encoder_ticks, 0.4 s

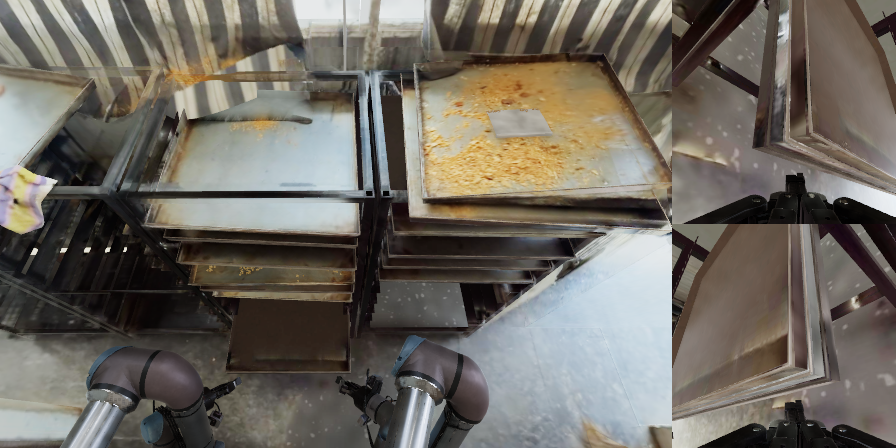R joints 66 18 106 -234 -38 -179, 444 -131 292, 50 64 -58, 0 -67 -74, 1. L joints 84 20 97 -251 -126 146, 442 242 293, 50 -64 -58, 0 -67 74, 1. Camera 266 -125 1674, 53 0 -85, 0 -100 -1
2804,2257,3249,-615,1615,11,1,3008,2272,3149,-807,614,3710,1

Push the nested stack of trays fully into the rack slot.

2830,2233,3215,-588,1605,48,0,3013,2252,3120,-757,610,3714,0
